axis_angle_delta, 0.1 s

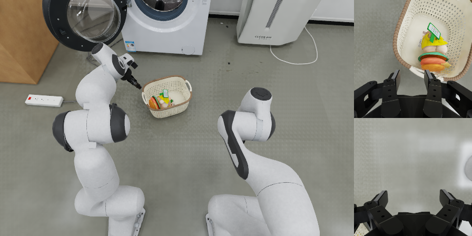R 324 -253 303, -2 0 -100, -100 0 2, 85. L 647 275 234, 15 -38 -91, -73 -67 16, 40. Camera -100 1 1175, 50 2 -87, 7 -100 1

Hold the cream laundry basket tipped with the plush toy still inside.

left position: 5.3 -0.7 -3.3; rotation: -0.56 0.08 0.83 7.3; gripper: 4.0
